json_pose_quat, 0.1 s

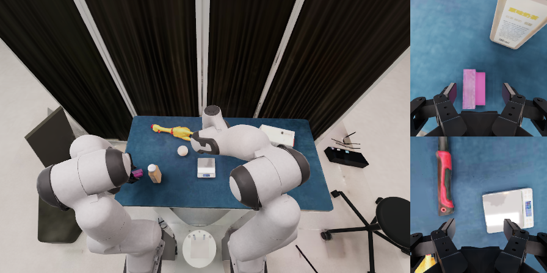R 479 -74 141, -1 -3 -100, -99 14 1, 68. L 353 351 48, 14 -34 -93, -93 -36 -1, 66. Camera -82 -25 1197, 51 -1 -86, 0 -100 2
{"right": {"position": [0.479, -0.074, 0.141], "rotation": [0.013, 0.654, -0.756, 0.007], "gripper": 0.068}, "left": {"position": [0.353, 0.351, 0.048], "rotation": [0.102, 0.811, -0.555, 0.155], "gripper": 0.066}}

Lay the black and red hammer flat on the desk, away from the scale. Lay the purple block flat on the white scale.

{"right": {"position": [0.502, -0.110, 0.121], "rotation": [0.001, 0.648, -0.762, 0.000]}, "left": {"position": [0.362, 0.353, 0.029], "rotation": [0.099, 0.811, -0.559, 0.143]}}
